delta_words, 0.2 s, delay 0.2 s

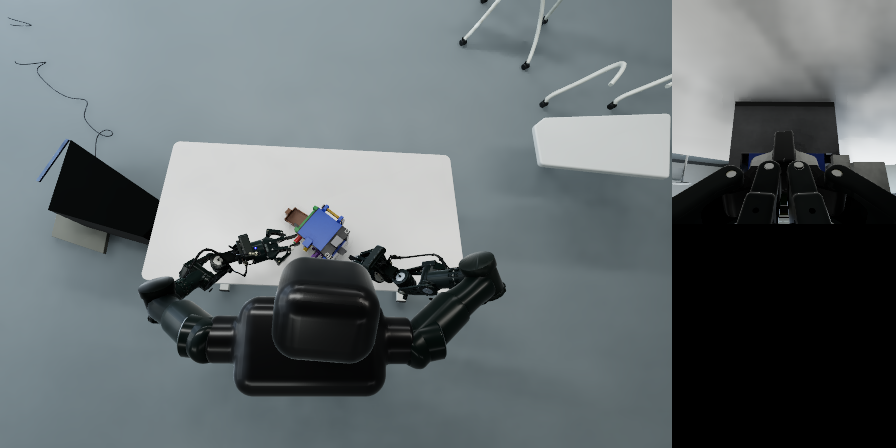R 73 1214 267, -56 70 44, -62 0 -79, 3. L -134 1164 321, 90 24 36, 37 0 -93, 29. Camera 1283, 1 95 31, 100 -1 0

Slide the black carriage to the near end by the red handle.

R right 1 down 1 near 3 tipaway 0 L right 2 near 2 tipaway 0 close 1
